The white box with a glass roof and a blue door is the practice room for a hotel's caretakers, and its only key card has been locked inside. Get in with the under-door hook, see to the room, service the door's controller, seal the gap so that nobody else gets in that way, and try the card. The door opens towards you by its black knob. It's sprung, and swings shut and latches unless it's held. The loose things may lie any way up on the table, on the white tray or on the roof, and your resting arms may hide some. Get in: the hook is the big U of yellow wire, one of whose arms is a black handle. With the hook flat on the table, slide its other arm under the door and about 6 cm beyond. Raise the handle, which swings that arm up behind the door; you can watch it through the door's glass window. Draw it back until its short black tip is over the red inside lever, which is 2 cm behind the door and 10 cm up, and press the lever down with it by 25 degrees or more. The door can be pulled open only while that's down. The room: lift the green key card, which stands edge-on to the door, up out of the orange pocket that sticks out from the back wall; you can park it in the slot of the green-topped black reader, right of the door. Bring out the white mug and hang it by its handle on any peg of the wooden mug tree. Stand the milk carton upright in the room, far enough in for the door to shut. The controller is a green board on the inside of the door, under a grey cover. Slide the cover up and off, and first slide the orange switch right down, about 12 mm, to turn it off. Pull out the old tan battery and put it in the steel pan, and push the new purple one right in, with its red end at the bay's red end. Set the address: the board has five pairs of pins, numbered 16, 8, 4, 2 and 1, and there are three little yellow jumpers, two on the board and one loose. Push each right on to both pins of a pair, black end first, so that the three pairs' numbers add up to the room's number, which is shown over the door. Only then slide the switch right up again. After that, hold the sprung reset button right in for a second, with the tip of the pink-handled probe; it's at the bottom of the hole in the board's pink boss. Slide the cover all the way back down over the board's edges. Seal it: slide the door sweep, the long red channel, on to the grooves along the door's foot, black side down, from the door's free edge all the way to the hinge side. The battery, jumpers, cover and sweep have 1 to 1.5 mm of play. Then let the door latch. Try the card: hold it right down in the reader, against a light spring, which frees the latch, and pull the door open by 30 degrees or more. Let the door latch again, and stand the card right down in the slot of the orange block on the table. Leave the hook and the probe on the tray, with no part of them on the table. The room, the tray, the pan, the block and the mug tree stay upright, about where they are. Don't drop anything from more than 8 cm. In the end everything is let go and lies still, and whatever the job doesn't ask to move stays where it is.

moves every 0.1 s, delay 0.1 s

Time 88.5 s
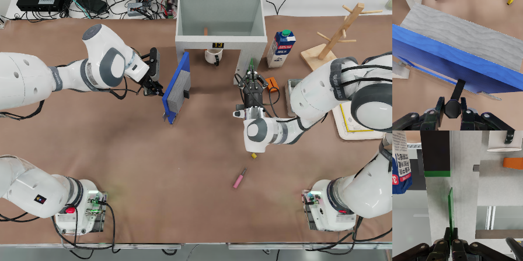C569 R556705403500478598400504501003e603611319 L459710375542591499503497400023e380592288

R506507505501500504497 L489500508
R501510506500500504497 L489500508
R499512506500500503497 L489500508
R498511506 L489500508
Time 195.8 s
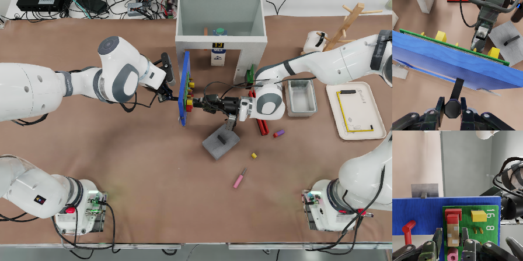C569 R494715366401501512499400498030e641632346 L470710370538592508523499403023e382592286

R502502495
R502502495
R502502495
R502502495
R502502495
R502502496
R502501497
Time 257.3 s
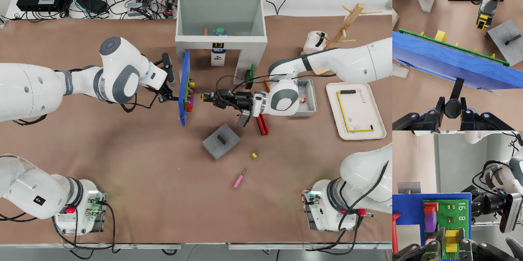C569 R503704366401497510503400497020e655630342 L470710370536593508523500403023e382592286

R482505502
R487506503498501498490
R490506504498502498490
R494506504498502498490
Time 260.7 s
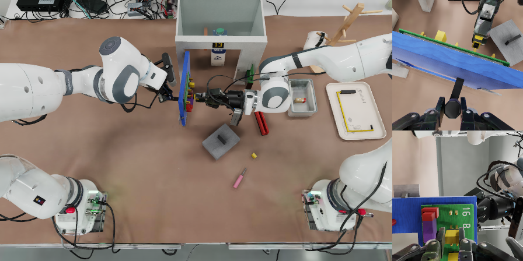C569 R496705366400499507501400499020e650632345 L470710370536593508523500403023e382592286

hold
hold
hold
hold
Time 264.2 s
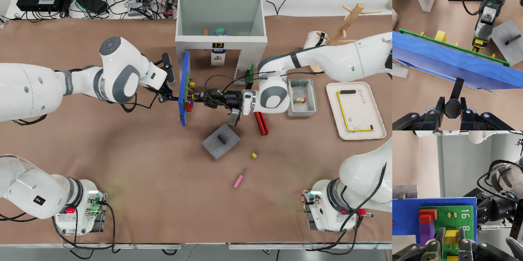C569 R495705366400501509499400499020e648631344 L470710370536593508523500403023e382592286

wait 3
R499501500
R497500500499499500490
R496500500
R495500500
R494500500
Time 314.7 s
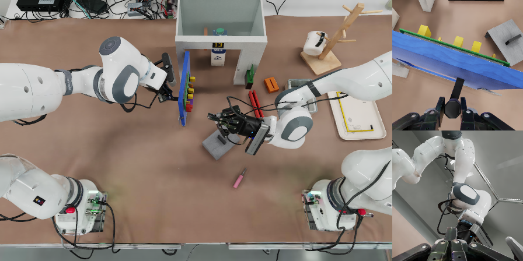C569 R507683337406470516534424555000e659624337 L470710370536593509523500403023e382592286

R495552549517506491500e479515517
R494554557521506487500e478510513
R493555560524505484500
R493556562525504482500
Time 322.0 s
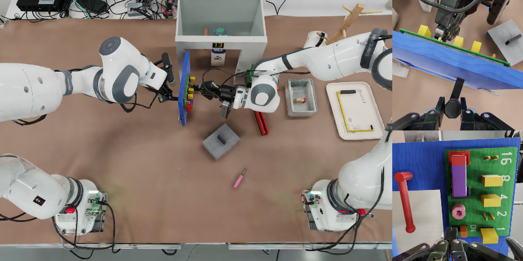C569 R493719387403502526498400500007e636634347 L470710370536593509524500403023e382592286

R530493478505491498524
R521483455508481493511
R513474435512472489500e509454469
R506467421515466486500e501444458
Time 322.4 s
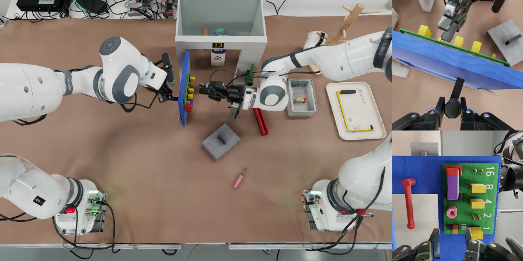C569 R500714380401500516499400495038e641628343 L470710370536593509524500403023e382592286

R505465416517464483500
R507466416519463482500
R509468417521463481500
R514474426522465483500
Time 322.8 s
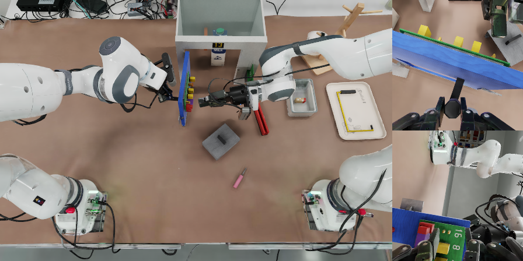C569 R499700354403510479494403478038e641613331 L470710370536593509524500403023e382592286

R518478435523467485500
R522486452522472488500
R523490466520476491500e479472443
R521492478518480494500e482480453
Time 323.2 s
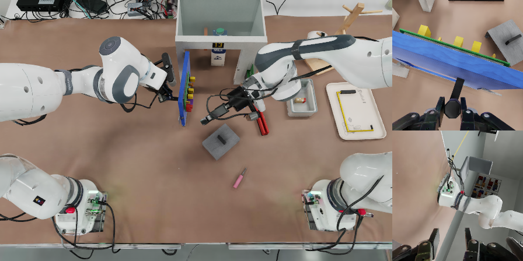C569 R504693329420532450493411455038e633598309 L470710370536593509524500403023e382592286

R518491484516482497500
R520490486517481499500
R522489485519479500500
R527490484523475502500
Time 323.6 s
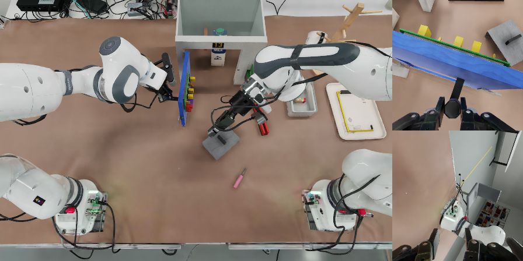C569 R510694321432543441496418444038e629594298 L470710370536593509524500403023e382592286

R530487483526472504500
R531485482528469507500
R529482482529468509500
R524484482531467508500
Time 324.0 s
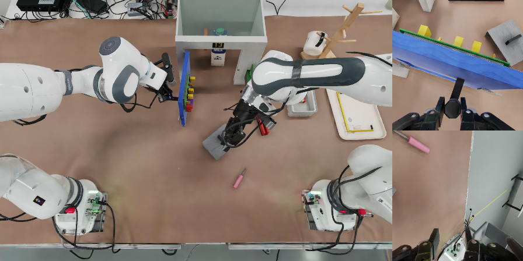C569 R525702309461566436513435425038e633593295 L470710370536593509524500403023e382592286

R520489481532467507500
R511497482534469503500
R504504482535469500500
R495512483536471497500
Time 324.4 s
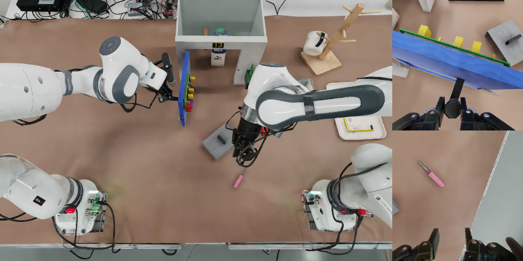C569 R537710298489585449536455418038e639592293 L470710370536593509524500403023e382592286

R488517484537472495500
R481521487537473494500
R474524489536474493500
R468524489535474493500
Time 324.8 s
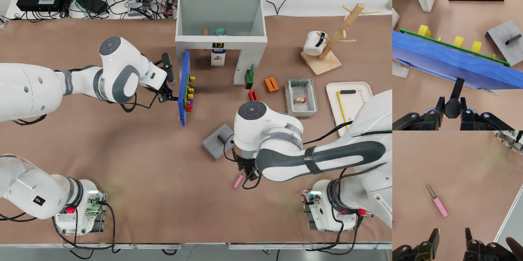C569 R543720290512596476551473418038e633591287 L470710370536593509524500403023e382592286

R463523488533475493500
R457519488531476494500
R453515487528477495500
R453510489524479496500
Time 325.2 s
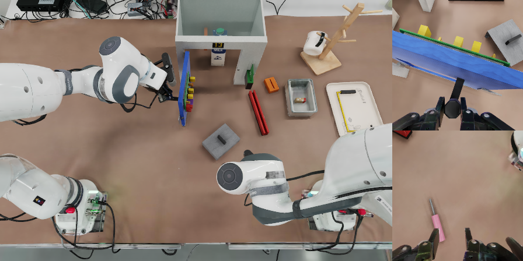C569 R547736284534593517567489427038e613593275 L470710370536593509524500403023e382592286

R452507490521481498500e456520449
R453504496515485501500e469518455
R454501501511488504500e480515460
R455498504507490506500
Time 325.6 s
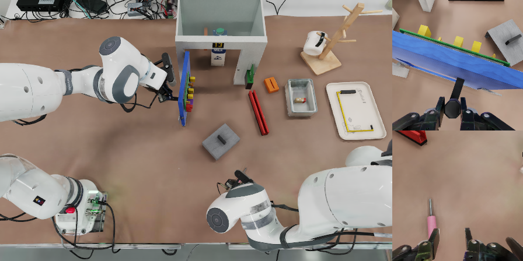C569 R548745282540584536575492434038e600599264 L470710370536593509524500403023e382592286

R456497504503492508500
R455494502499494510500
R455492500497495511500
R453487496496495511500
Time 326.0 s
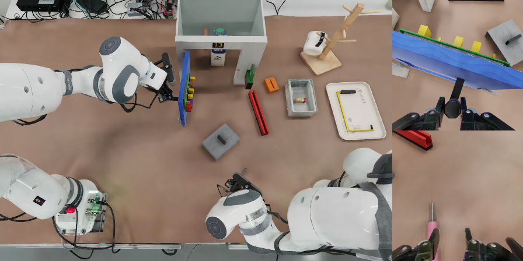C569 R550751285542580543577494436038e595603256 L470710370536593509524500403023e382592286

R453483493496495511500e509495501
R453482491496494511500
R453481490495494511500
R454482488495494511500
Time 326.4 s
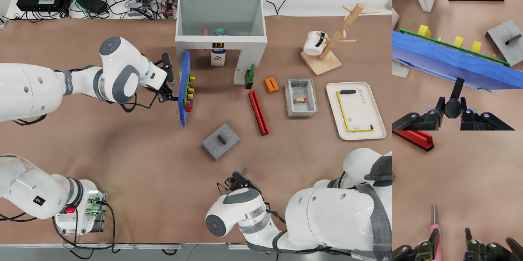C569 R549752287542579544576495436038e594604255 L470710370536593509524500403023e382592286

R454482488495494511500
R455482488495494510500
R455482488495494510500
R455482488495494510500
R455482488495494510500
R455482488495494510500
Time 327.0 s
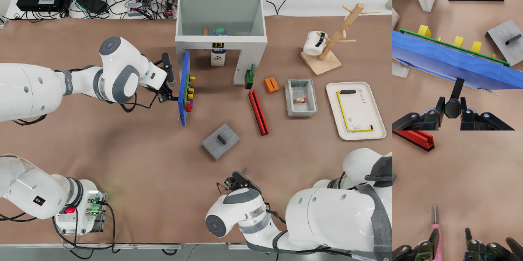C569 R548751287541580544577496436038e595603255 L470710370536593509524500403023e382592286

R461482489495495509500
R473485492496496506500
R487489495497498503500
R496493497
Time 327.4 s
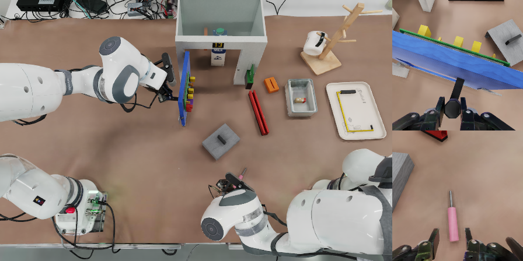C569 R539748285533584544579500439038e596603255 L470710370536593509524500403023e382592286

R498495498
R498496499
R498496499
R498496499
R498496499
R498496499
R498496498
R499496499
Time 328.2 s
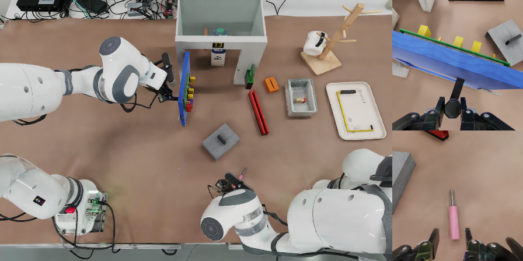C569 R538748284533584543580500440038e596602255 L470710370536593509524500403023e382592286

R500497499
hold
R502500501
R502501501
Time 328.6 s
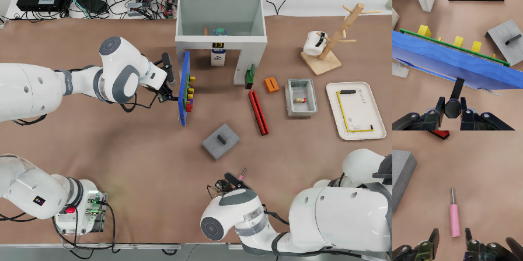C569 R537747284532585542580500440038e597602256 L470710370536593509524500403023e382592286

R503501501
R503501501
R503501501
R503501501
R503501502
R503501502
R506509505500496500500
R508517507500493500500
R509522510500492500500
R509525511500494500500
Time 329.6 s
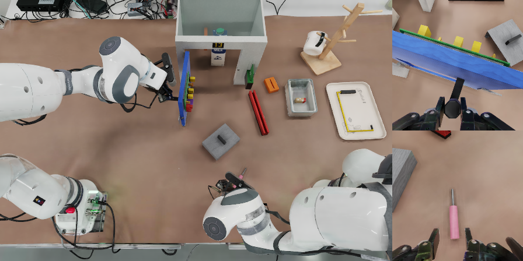C569 R539749285531585543582500443038e597602256 L470710370536593509524500403023e382592286

R507524513501496500500
R504524514
R501521513
R500519511e487513484
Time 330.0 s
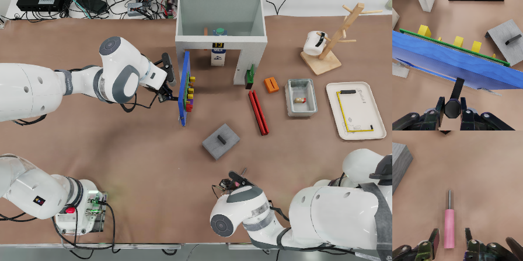C569 R542755287529585543584499446038e595603255 L470710370536593509524500403023e382592286

R498514509e489511486
R498510506
R497508503
R497506500
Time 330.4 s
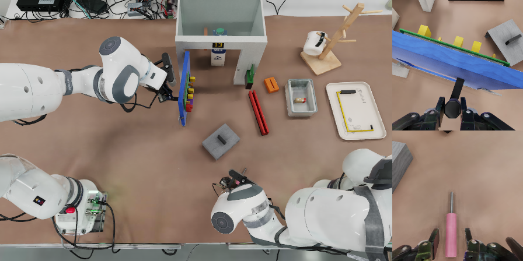C569 R543757289529585544584499446038e594604254 L470710370536593509524500403023e382592286

R497506500
R497506500
R497506500
R497506500
R497506500
R498506501
R498505500
R498503500
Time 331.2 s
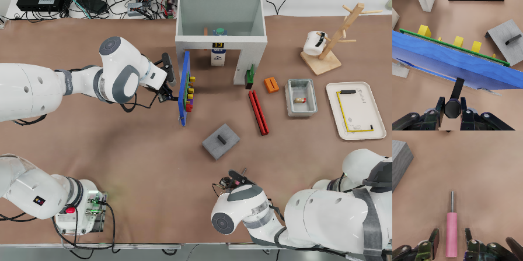C569 R543758289528585545585500447038e593605252 L470710370536593509524500403023e382592286

R498501500
R497500499
R497500499
R497500499
R497500499
R497500499
R497500499
R497500499
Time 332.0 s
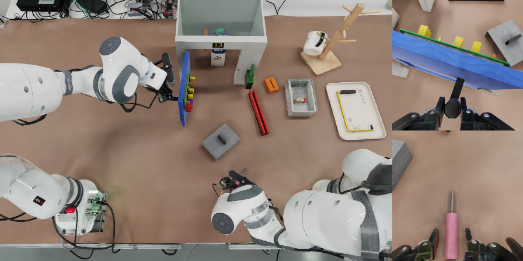C569 R543758289528585545585500447038e593606252 L470710370536593509524500403023e382592286

R497500499
hold
hold
hold
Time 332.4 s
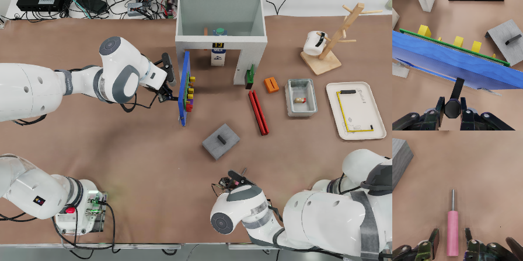C569 R542758289528585545584500446038e593606251 L470710370536593509524500403023e382592286

hold
hold
hold
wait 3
R501499500500500500462
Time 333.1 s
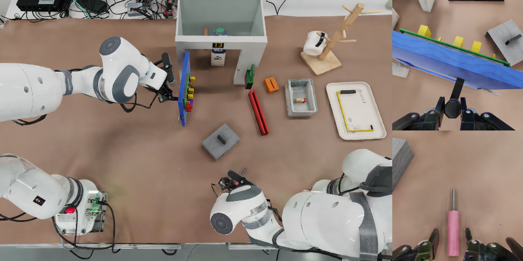C569 R542758289528585545585500447038e592606251 L470710370536593509524500403023e382592286

R501499500500500500462
R501499500500500500463
R501499500500500500479
R501499500500500500485
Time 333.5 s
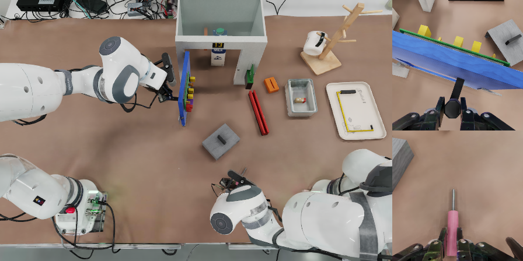C569 R542758289528585545585500447015e592606251 L470710370536593509524500403023e382592286

R501499500500500500485
R501499500500500500485
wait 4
R501489500
R501479500
R497463503499498500490
R493450505497495501490
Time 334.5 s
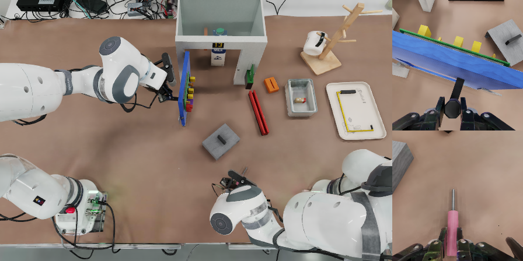C569 R542757289529584545584500446015e594605252 L470710370536593509524500403023e382592286

R479438518493483503490
R468433530488473504490
R461432541484465505490
R462434546482461505490
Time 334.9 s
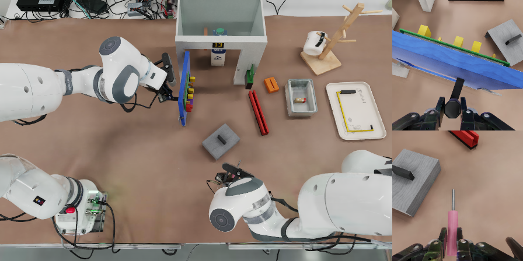C569 R534741295520586547592499462015e603598263 L470710370536593509524500403023e382592286

R466439551483458506490
R467444552484456507490
R473450554487454508490
R478454556490454508490e561504566
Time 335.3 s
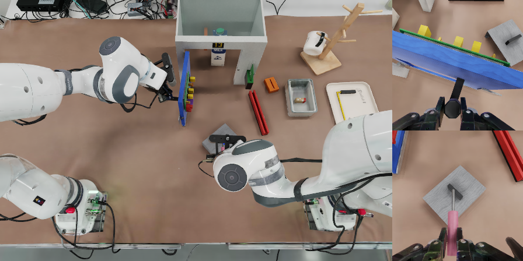C569 R522722313501593537600498503015e618593283 L470710370536593509524500403023e382592286

R486460561494453509490e561509563
R491465564497452510490
R497473566499451511490
R502478566502451511490
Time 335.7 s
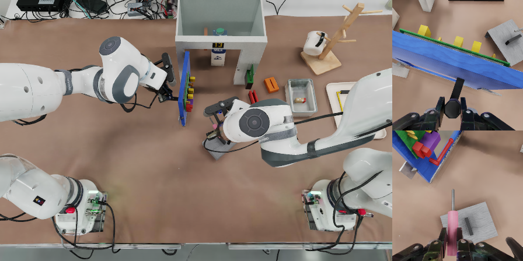C569 R518711337479594525584505553015e635595301 L470710370536593509524500403023e382592286

R508488563504453511490
R510494559506456512490
R511502551507459512490e551540550
R510507545508462512490e548544547
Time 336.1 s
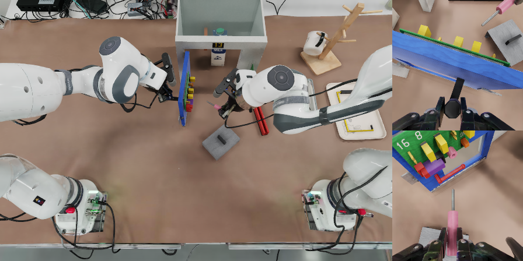C569 R524711358463592516552506585015e650603316 L470710370536593509524500403023e382592286

R506509538508466511490
R501508534509470510490
R491503527507476509490
R484499523506481509490
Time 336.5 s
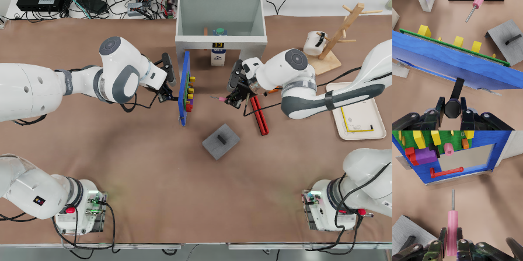C569 R530717370454589509522502597015e659614327 L470710370536593509524500403023e382592286

R477495516504488507490
R475492511504492506490
R475491507503496504490
R478490506503497503490
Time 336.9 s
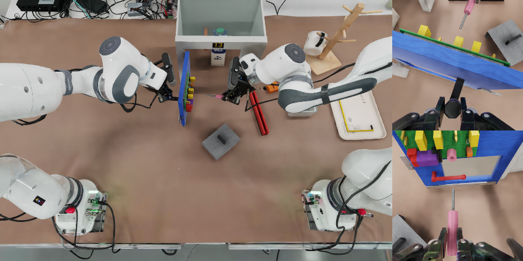C569 R525719373450586505513501599015e661621333 L470710370536593509524500403023e382592286

R482490506503499502490
R486491506503499502490e492501503
R490491506502500502490
R494492505
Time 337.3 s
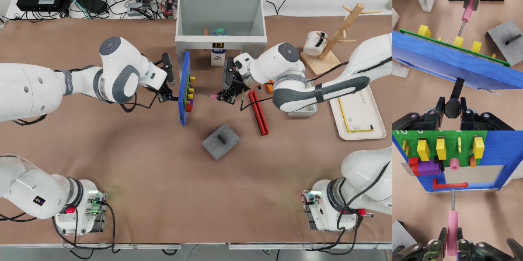C569 R521718373449586505511500599015e658622335 L470710370536593509524500403023e382592286

R496491505
R497491504
R497491504
R497491504
R497491503
R497491503
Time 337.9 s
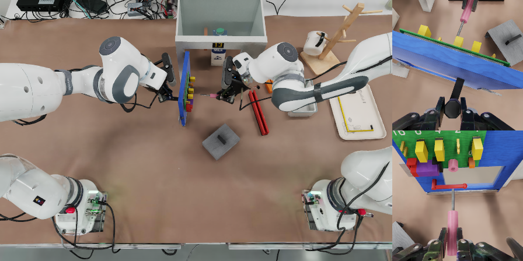C569 R520718374449586505511500599015e657622336 L470710370536593509524500403023e382592286

R497492501
R497493500
R497493499
R497493499
R497493499
R497493499
R498493499
R498494500
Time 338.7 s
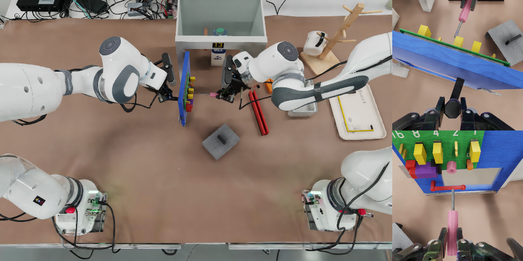C569 R520717375449586506511500599015e657622336 L470710370536593509524500403023e382592286

R500496500
R501497501
R501498501
R501498501
R501498501
R501498501
R501498501
R501498501
R501498501
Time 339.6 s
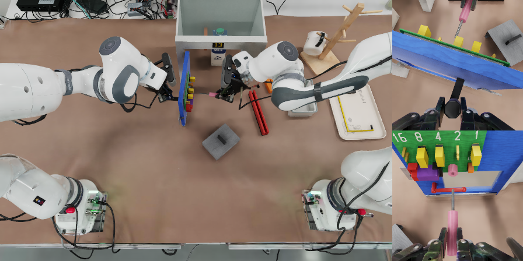C569 R519716375448585506510499599015e657622335 L470710370536593509524500403023e382592286

hold
hold
R500500498
R500500498
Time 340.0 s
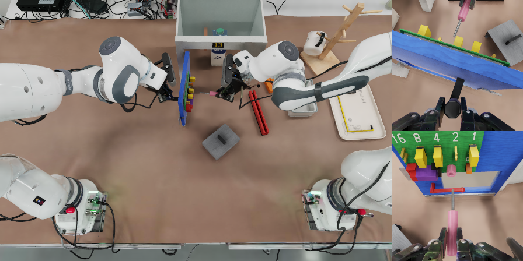C569 R519716375448585507511499599015e657622336 L470710370536593509524500403023e382592286

R496501498499499501490
R492501498499499502490
R489501499499498502490
R486502499498498502490
R484503500498498502490
R484504501
R486505501
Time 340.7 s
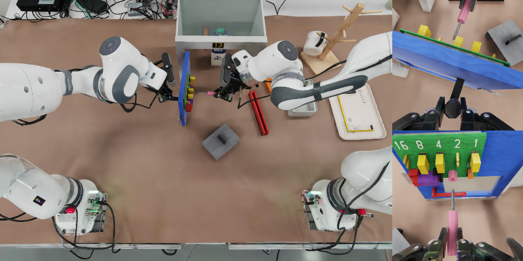C569 R517715375446584506510499599015e657623336 L470710370536593509524500403023e382592286

R488505501
R491505501
R494505501
R496505501
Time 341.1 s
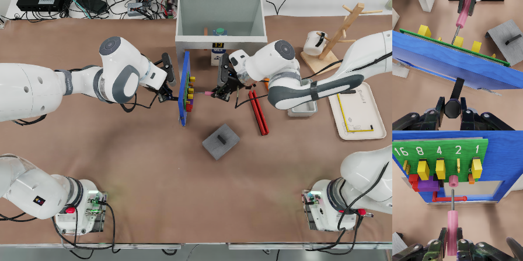C569 R514715375446584505510500600015e655624338 L470710370536593509524500403023e382592286

R497506500
R497506500
R497506500
R497506500
R496506500
R496505500
R497503500
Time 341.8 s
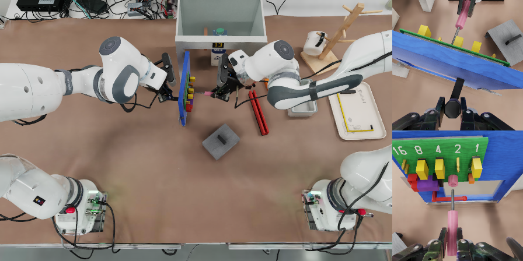C569 R514716375446584505510500600015e655624338 L470710370536593509524500403023e382592286

R498501500
hold
hold
hold
R499501501
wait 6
